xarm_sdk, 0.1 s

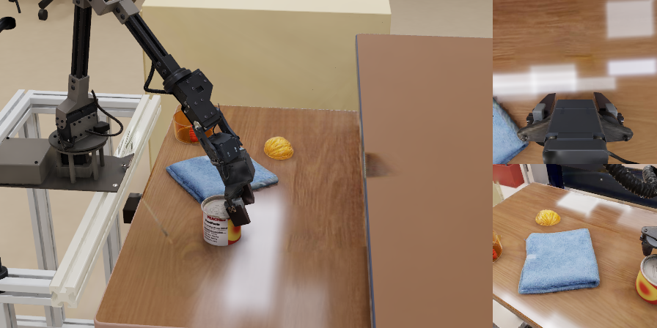R 294 -148 53, 35 -2 -94, -8 -100 -1, 51. Camera 362 -1241 748, -5 87 -49, 100 6 0
arm.set_servo_cartesian([293.5, -148.4, 53.1, -179.5, -20.5, -4.8])
arm.set_gripper_position(850)

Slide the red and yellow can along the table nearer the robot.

arm.set_servo_cartesian([269.3, -149.9, 51.2, -180.6, -20.8, -3.9])
